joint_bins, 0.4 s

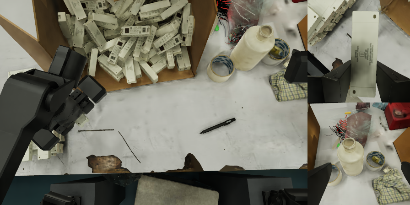R joints -1 68 73 -43 -1 0, 350 -316 297, 79 -1 -62, -2 -100 -1, 86. L joints -18 84 81 -84 -6 -64, 244 248 190, 9 8 -99, 72 -69 1, 23. Camera 113 55 769, 27 -1 -96, -3 -100 0

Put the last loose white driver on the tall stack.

128 128 128 128 128 128 255 157 124 114 148 135 197 30
